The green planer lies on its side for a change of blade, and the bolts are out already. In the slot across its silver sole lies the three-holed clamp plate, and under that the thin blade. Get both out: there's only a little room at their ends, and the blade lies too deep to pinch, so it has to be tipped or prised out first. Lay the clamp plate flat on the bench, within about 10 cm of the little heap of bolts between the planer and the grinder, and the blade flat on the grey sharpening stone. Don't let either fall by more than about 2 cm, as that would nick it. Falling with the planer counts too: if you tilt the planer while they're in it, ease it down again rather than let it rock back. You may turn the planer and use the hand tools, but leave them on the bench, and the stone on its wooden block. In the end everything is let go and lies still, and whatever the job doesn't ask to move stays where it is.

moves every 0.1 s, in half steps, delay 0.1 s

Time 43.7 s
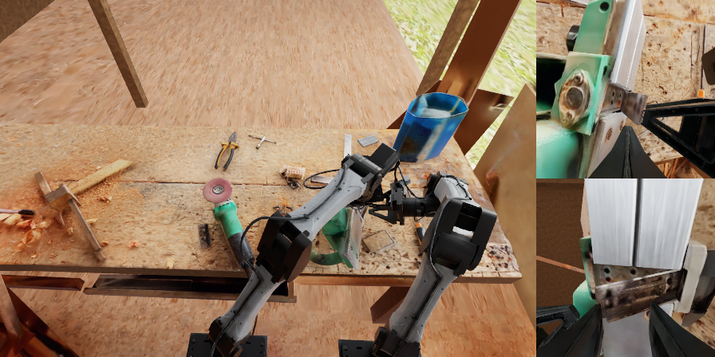C551 R574690373411538525536592486039 L567681371526591533596473498000

R503520501 L497506502
R503520501 L497506502
R503520501 L495506503
R503520501 L497506502
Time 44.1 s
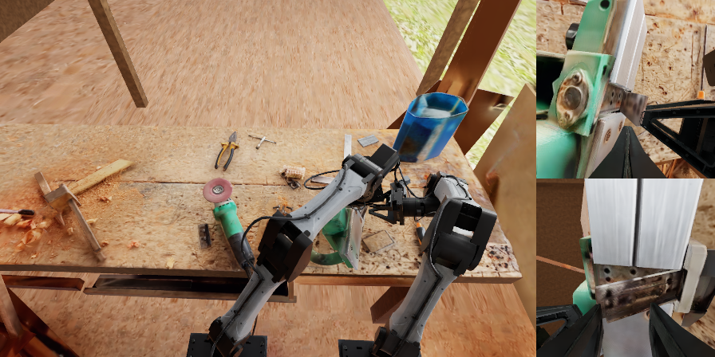C551 R574690373411538525536592486039 L567681371526591533596473499000

R502520499 L497506502
R503520501 L497506502
R503520501 L497506502
R503520501 L498504501
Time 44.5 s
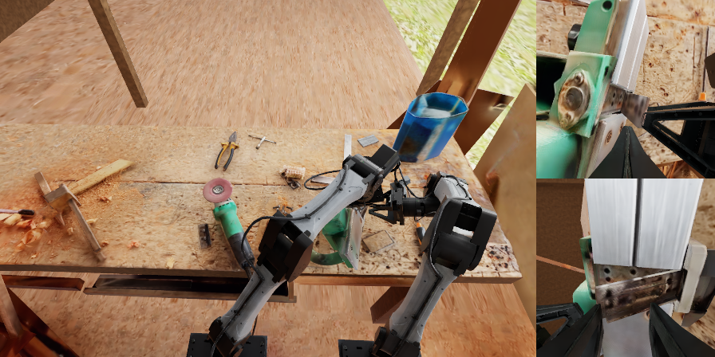C551 R574690373411538525536592486039 L567681372525591534596474500000

R503520501
R503520501
R503520501
R502520499
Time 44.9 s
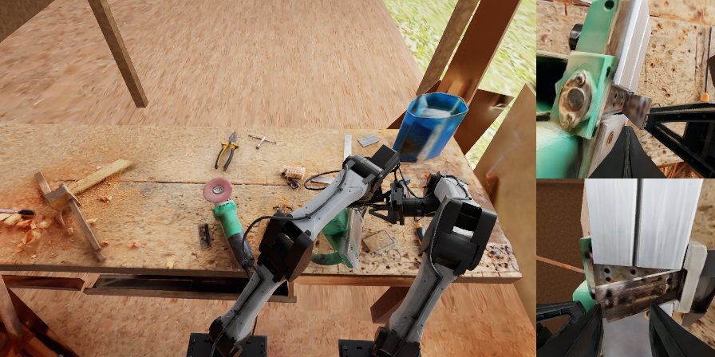C551 R574690373411538525536592486039 L567682372524591533597474500000

R502520499
R502520499 L501504502498498501500
R502520499 L502510503497496499500
R503520501 L504514507
R502520499 L503516508496494498500
R503520501 L504518510496494498500
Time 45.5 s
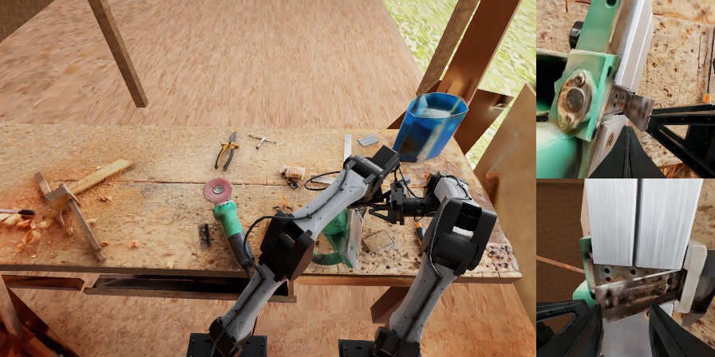C551 R574690373411538525536592486039 L567683372523592532597475502000

R502520499 L505518511496494498500
R502520499 L504510510498494497500
R502520499 L504508510498494497500
R502520499 L502508511498494497500
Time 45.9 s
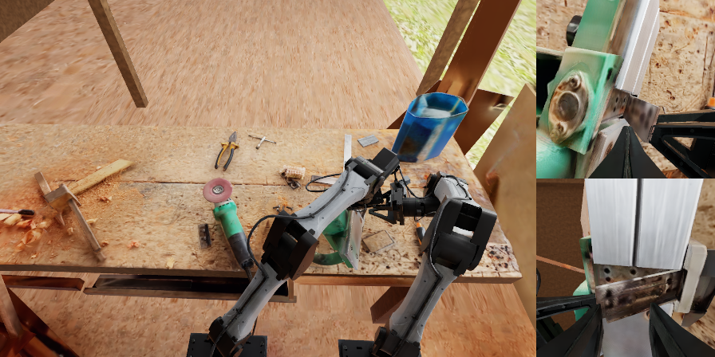C551 R574690373411538525536592486039 L568686373522592532597475505000

R502520499 L501506509498496497500
R502520499 L500510507496496498500
R502520499 L501512509496494498500
R502520499 L501510509498496497500
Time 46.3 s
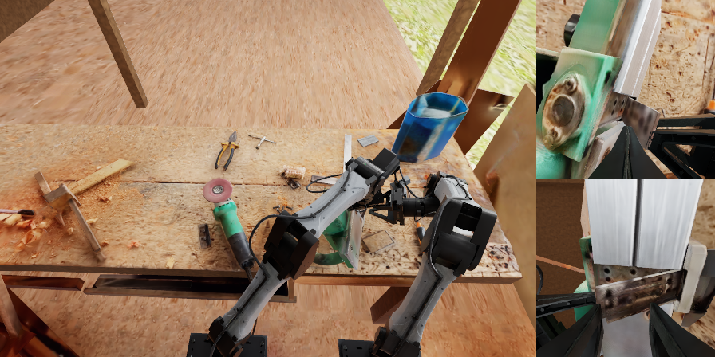C551 R574690373411538525536592486039 L569687373522592531597475506000

R502520499 L499508506
R503520501 L498502504
R503520501 L498502504
R502520499 L498502504
R503520501 L498502504
R503520501 L497504502
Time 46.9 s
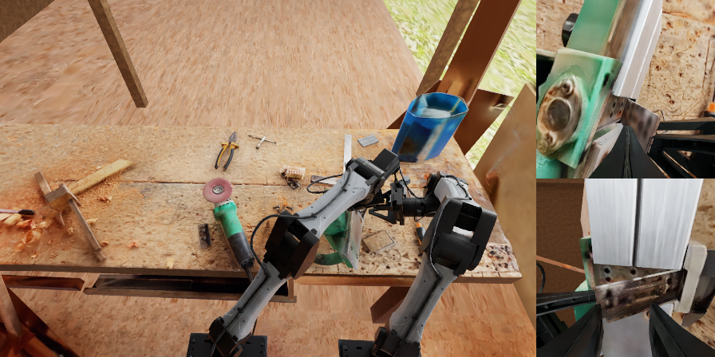C551 R574690373411538525536592486039 L569688374522592532596474507000

R502520499 L496504500
R502520499 L494504499
R502520499
R502520499 L498498497
